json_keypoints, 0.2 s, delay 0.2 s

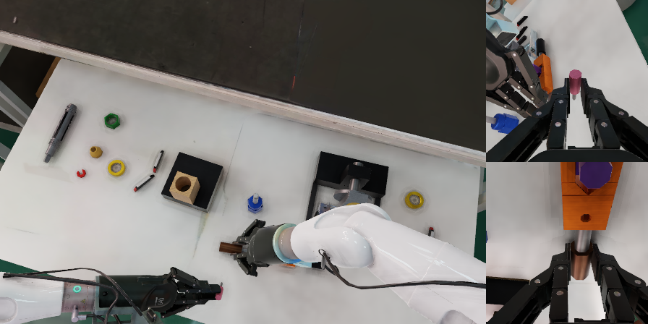R 353 44 15, -1 43 -91, -100 -3 -1, 22. L 249 72 62, 22 -88 -41, -75 12 -65, 13. Camera 232 5 931, 34 7 -94, 20 -98 0
{"right": {"points": [353.4, -7.3, 123.2, 373.5, 44.3, 14.7, 331.6, 43.1, 14.5]}, "left": {"points": [223.0, 177.6, 111.8, 236.9, 73.5, 51.5, 261.6, 69.7, 72.8]}}

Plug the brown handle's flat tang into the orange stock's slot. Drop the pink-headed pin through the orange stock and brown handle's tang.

{"right": {"points": [353.4, -10.5, 123.3, 371.7, 40.8, 14.7, 333.1, 39.7, 14.5]}, "left": {"points": [223.0, 177.5, 112.1, 241.6, 72.7, 55.9, 256.6, 70.3, 68.9]}}
